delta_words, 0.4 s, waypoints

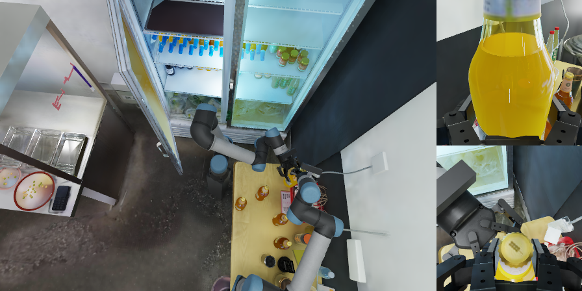R 435 1197 329, 21 82 54, 93 0 -37, 32. L 433 1318 335, 46 34 -82, -88 0 -48, 67. Camera 1695, 0 93 37, 100 0 0

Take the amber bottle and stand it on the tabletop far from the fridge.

R left 2 down 1 close 32 L left 1 up 1 tipaway 0 close 34
